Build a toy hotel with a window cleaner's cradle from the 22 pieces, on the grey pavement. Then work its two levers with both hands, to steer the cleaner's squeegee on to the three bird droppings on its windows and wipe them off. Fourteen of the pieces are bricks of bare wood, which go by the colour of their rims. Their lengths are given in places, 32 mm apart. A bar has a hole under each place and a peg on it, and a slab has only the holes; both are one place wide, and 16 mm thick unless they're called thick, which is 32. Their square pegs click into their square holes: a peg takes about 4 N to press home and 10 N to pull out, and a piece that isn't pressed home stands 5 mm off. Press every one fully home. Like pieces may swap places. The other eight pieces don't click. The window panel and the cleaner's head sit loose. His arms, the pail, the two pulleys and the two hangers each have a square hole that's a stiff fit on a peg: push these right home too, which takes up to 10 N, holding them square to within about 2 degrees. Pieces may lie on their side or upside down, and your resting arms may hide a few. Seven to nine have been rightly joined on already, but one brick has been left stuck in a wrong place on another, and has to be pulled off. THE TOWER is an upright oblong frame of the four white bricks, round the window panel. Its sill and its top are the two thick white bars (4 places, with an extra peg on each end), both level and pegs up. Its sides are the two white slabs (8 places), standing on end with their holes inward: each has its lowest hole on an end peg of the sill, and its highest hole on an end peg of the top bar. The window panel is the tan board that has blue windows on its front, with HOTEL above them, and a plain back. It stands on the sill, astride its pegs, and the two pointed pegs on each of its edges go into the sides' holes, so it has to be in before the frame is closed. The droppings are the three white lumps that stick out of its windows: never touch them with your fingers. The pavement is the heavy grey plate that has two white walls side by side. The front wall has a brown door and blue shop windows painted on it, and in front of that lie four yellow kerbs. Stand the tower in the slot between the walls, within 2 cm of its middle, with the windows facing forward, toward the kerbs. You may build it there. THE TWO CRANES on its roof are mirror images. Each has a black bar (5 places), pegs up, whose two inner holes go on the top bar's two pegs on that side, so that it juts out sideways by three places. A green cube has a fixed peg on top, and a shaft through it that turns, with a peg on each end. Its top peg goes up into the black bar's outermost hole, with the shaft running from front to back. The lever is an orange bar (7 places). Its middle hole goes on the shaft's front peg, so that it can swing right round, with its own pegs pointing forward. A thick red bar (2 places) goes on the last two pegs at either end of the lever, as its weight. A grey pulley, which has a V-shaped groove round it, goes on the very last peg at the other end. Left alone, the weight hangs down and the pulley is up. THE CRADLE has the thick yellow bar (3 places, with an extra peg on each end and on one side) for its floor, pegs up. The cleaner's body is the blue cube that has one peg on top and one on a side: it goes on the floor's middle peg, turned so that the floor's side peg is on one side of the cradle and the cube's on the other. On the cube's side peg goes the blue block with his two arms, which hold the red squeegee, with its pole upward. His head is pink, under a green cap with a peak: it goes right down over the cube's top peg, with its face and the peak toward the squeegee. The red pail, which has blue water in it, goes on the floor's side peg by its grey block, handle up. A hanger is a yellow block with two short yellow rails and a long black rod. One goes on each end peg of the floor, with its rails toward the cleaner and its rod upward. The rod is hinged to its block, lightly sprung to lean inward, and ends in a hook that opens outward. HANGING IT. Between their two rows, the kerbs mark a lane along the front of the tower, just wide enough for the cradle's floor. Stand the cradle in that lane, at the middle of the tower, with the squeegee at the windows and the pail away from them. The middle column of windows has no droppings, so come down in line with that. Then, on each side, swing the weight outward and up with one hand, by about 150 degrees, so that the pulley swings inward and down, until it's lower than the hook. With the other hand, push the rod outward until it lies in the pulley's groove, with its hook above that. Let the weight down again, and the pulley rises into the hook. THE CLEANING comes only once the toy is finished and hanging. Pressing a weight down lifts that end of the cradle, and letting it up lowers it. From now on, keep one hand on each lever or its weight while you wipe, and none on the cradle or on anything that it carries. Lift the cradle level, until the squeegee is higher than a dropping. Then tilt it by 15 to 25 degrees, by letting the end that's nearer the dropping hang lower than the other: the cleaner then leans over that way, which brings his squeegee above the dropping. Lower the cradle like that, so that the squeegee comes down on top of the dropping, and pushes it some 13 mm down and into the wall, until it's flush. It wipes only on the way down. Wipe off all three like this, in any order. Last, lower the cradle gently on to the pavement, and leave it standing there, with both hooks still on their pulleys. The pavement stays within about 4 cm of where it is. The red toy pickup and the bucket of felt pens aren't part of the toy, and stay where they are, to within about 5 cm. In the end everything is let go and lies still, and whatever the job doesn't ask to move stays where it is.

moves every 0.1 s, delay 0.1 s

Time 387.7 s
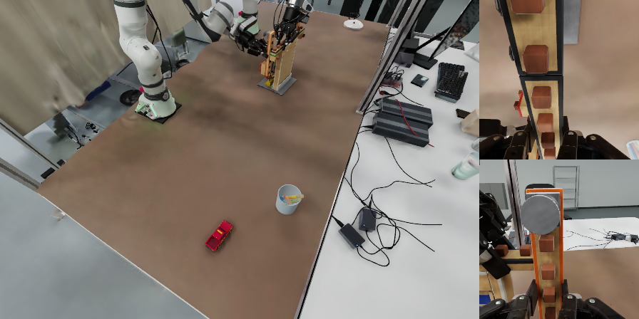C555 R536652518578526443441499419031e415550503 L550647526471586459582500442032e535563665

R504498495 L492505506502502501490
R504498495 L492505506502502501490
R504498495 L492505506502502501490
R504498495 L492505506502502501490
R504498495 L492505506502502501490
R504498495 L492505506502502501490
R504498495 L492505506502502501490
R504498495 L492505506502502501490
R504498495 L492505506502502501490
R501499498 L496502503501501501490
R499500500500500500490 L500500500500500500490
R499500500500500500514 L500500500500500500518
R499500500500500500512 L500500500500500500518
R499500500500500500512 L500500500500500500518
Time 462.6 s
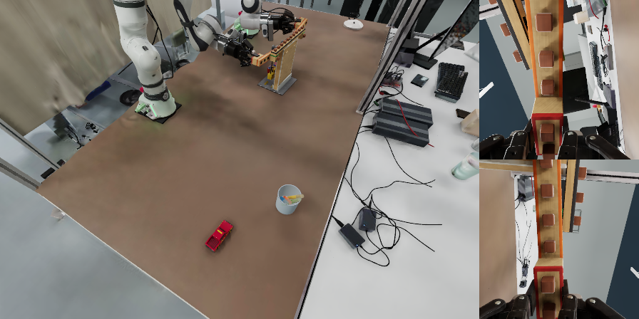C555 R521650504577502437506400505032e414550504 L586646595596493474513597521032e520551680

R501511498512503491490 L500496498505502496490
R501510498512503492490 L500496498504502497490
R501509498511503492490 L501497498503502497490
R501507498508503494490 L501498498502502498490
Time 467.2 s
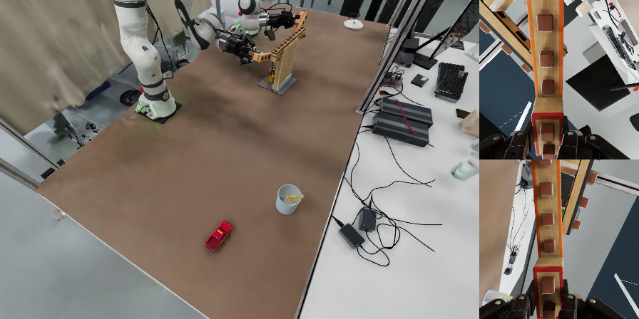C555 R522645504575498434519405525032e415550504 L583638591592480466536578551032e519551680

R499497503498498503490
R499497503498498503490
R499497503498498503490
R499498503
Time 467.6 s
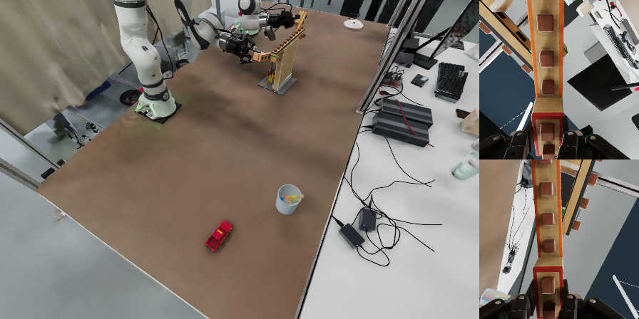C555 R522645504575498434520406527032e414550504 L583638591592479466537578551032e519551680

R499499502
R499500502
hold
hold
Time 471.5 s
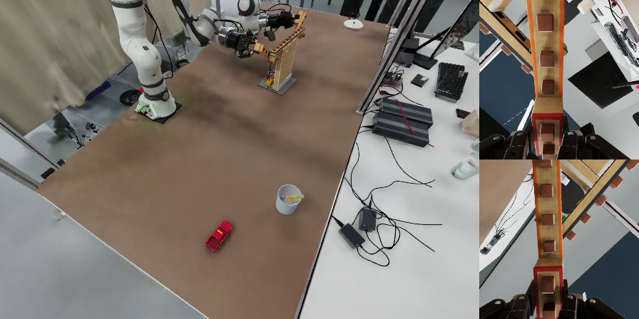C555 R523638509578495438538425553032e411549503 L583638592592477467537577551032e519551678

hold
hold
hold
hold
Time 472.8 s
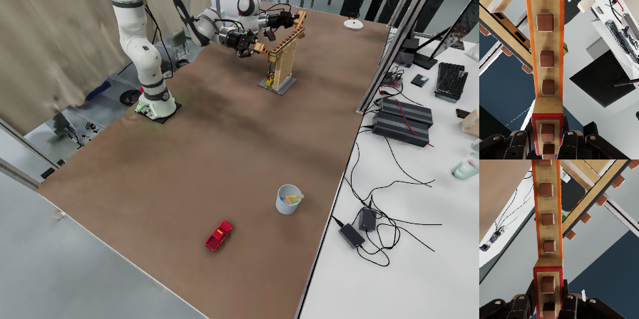C555 R523638509577494437539425554032e412549503 L583637592591477467539576553032e519552678

R499500501501498501520 L501501500499500501520
R499500501501498501520 L501501500499500501520
R500502501501498501513 L501501501499500501512
R496504504501498502505 L495503502
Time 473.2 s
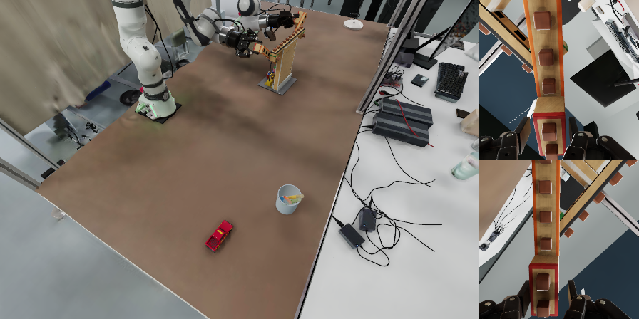C555 R523637509577493436538425554052e412549503 L583637592591476467539576553052e519552678

R492506507501498502500 L490504504
R485506512501498502500 L483506507
R479506516 L477508511
R476506518 L474510515
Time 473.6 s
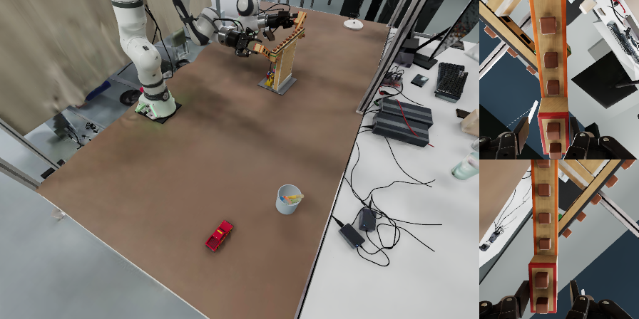C555 R521637511577494437538425554052e411549504 L580637592591476465540575552052e518552678

R474506519 L472511516
R473505519 L471511517
R474505517 L473511517
R477505515 L476511516
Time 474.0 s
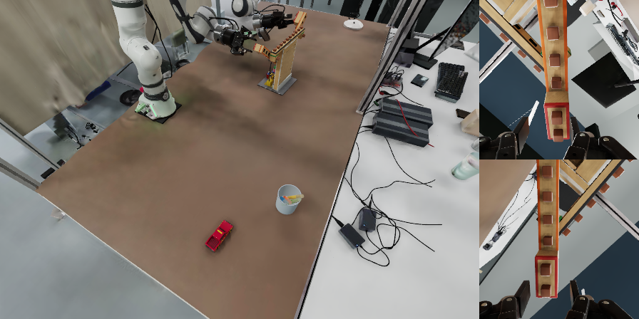C555 R515638516577494437539425554052e410549505 L573639594591476465540575552052e517552678

R480505513 L479510515
R484504509 L484509513
R487504508 L487508512
R488504506 L489508511499498502500
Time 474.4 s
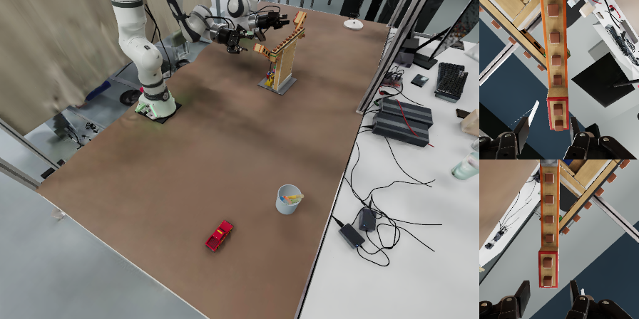C555 R510638520577494437539425554052e409549506 L567640596591476465540575552052e515552677

R488504506 L489508511499498502500
R488505507 L488507511
R488505507 L488507512
R489505506 L489506511
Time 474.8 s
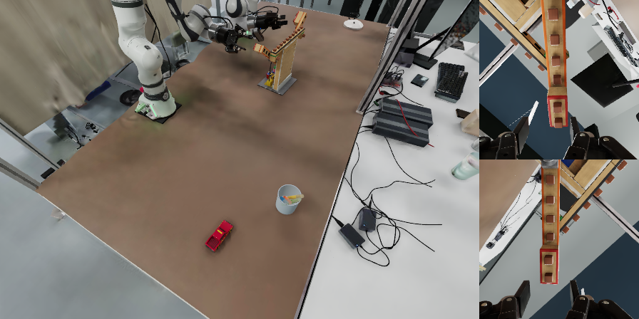C555 R507638522577494437539425554052e408549507 L564641597591477465539576552052e514552677

R492505504 L492506510
R494505503 L495506509
R495505501 L496505509
R496505501 L497505508
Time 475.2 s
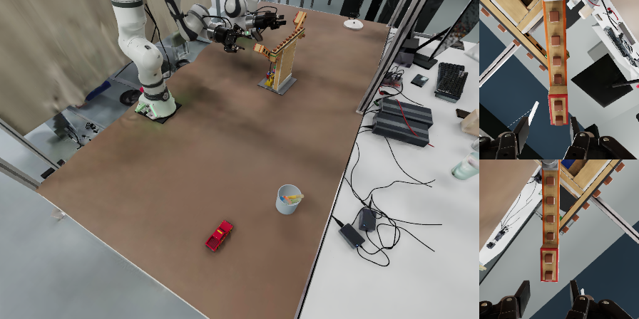C555 R506638522577494437539425554052e408549507 L563641597591477465540576552052e513552677

R496505501 L497505508
R496505501 L497504506
R496504501 L498503504
R497503500 L500502502
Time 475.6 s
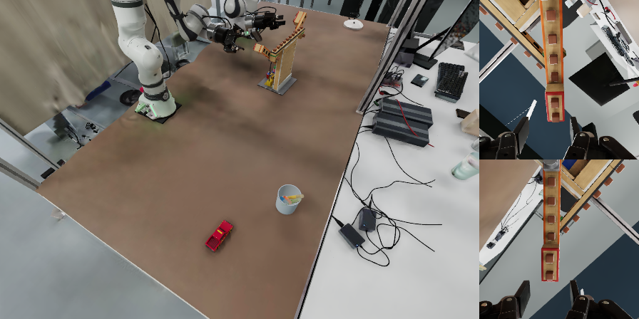C555 R505639523578495437539426555052e407549507 L562643599591477466538576552052e513552676

R499502499
hold
L502499500
hold
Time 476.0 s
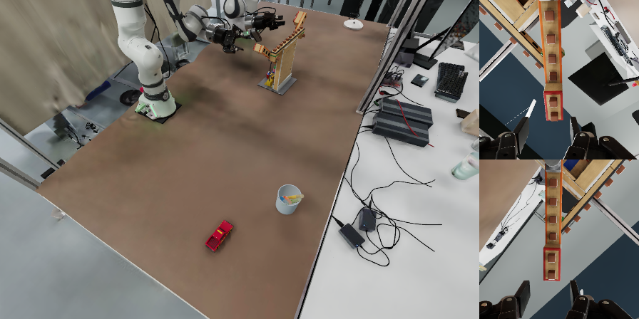C555 R505639523578495438538425554052e407549507 L562643600592477467538577552052e513553676

hold
hold
hold
hold
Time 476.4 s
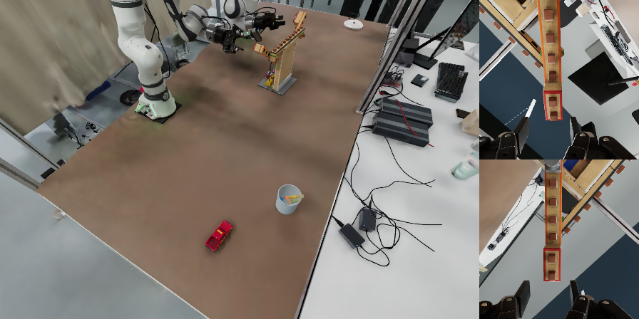C555 R505639523578495438539425554052e407549507 L562643600592477467538576552052e513553676

hold
hold
hold
hold
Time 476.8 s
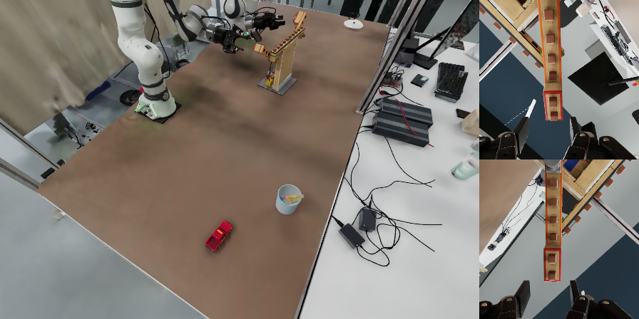C555 R505639523578495438539425554052e407549507 L562643600592477467538576552052e513553676

hold
hold
hold
hold
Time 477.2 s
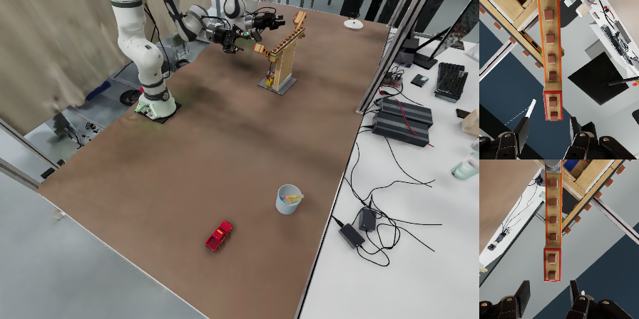C555 R505639523578495438539425554052e407549507 L562643600592477467538576552052e513553676

hold
hold
hold
hold
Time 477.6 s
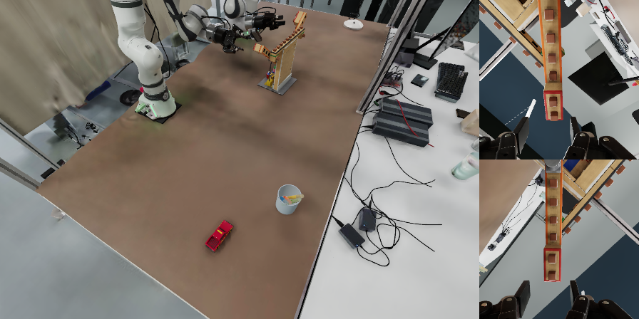C555 R505639523578495438539425554052e407549507 L562643600592477467538577552052e513553676

done
